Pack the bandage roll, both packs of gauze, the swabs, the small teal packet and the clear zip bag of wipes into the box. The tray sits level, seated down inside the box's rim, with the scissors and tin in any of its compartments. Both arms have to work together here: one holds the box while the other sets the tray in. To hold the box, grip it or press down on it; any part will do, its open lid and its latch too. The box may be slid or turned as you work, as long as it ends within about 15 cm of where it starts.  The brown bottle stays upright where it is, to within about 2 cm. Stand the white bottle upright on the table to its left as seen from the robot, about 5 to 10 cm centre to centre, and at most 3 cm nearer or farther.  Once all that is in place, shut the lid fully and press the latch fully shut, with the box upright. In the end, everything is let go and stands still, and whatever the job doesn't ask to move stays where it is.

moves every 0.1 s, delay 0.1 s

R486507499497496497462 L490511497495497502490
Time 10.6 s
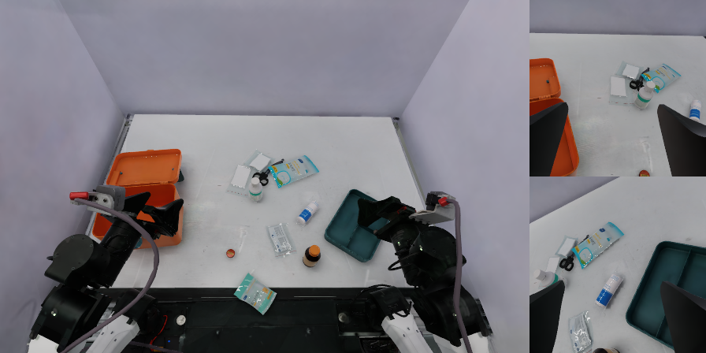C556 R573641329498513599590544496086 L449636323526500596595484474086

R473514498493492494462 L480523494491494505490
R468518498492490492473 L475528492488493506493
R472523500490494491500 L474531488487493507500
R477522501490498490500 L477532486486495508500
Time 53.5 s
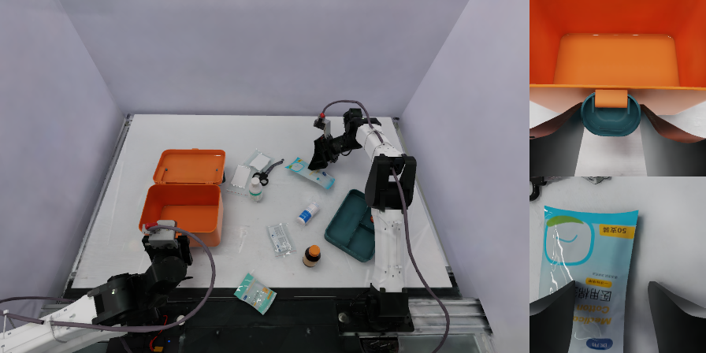C556 R545698402419558510544548576063 L447685318495534594600506503049

R514479512524497479500 L501502499
R511475514528496481500 L501503499
R507471515531494483500 L501503499
R503467517534493485500 L501502499
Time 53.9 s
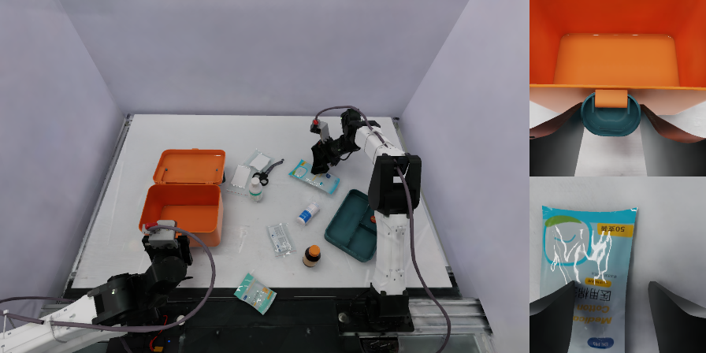C556 R548700399432571516549529582063 L447685318495534594600506503049

R498464519537491487500 L501502499
R494461521539490488500 L501503499
R493458523540489489500 L501503499
R493459523539489489500 L501502499
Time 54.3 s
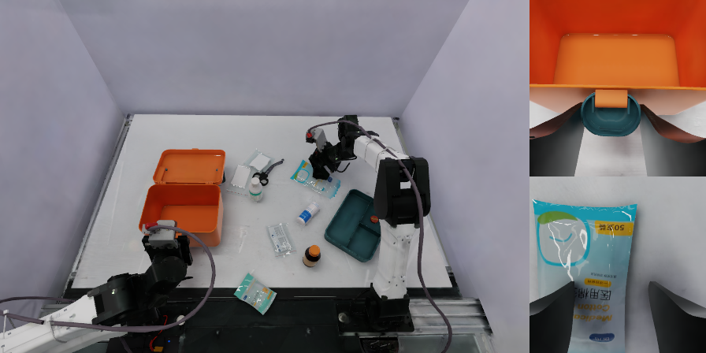C556 R548701396440575528545503589063 L447685318495534594600506503049

R493460522539488489500 L501503499
R492461521539488489500 L501502499
R493464521539488488500 L501503499
R496472520534490489500 L501502499
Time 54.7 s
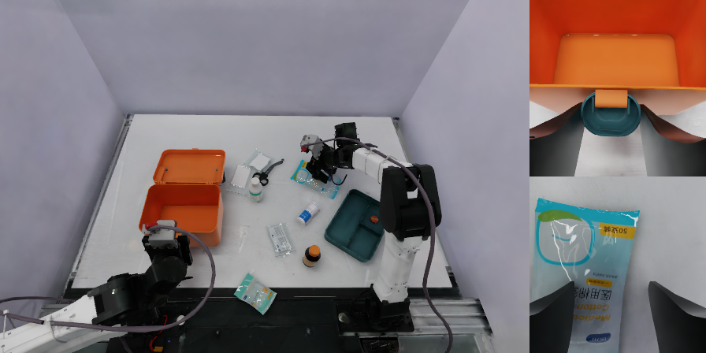C556 R546698394444572540535477591063 L447685318495534594600506503049

R498479519529492490500 L501502499
R501489517521494491500 L501503499
R504497514515496492500 L501502499
R506505510510498492500 L501502499
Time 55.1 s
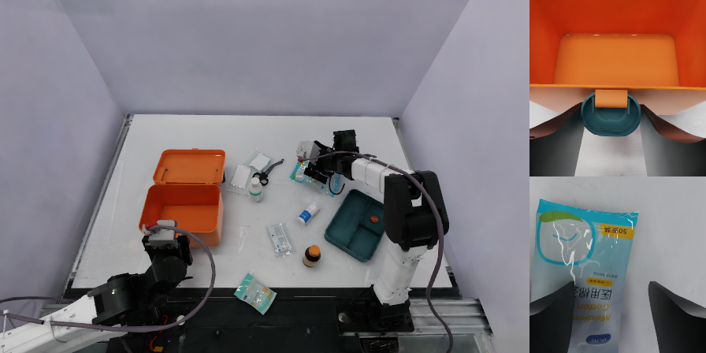C556 R544695394444567549527459587063 L447685318495534594600506503049

R508512505506499493500 L501502499
R509519501503499492500 L501503499
R510524498501500492500 L501503499
R511530496499500491500 L501503499
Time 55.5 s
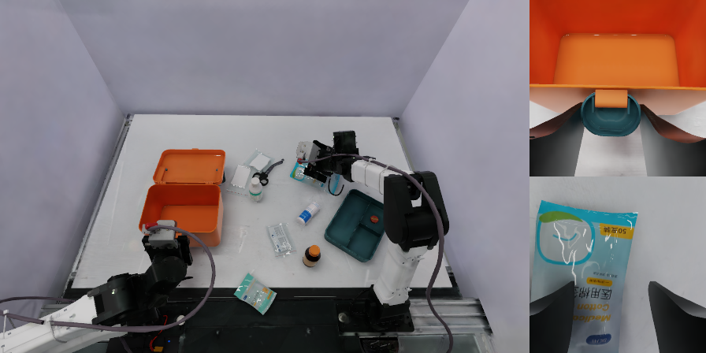C556 R544695395444565552526455585063 L447685318495534594600506503049

R512535493497500490500 L501502499
R513541491496500489500 L501502499
R514545489494500489500 L501503499
R514546488494500489500 L501503499
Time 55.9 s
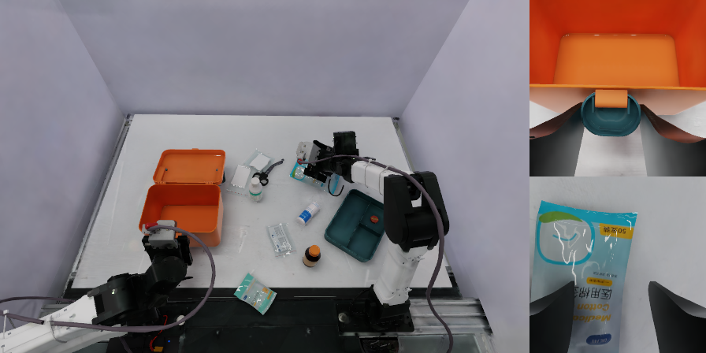C556 R544695395444564553526454584063 L447685318495534594600506503049

R514550486493500488500 L501503499
R515553484492501488500 L501503499
R516555483490501488500 L501503499
R516557481489501487500 L501502499
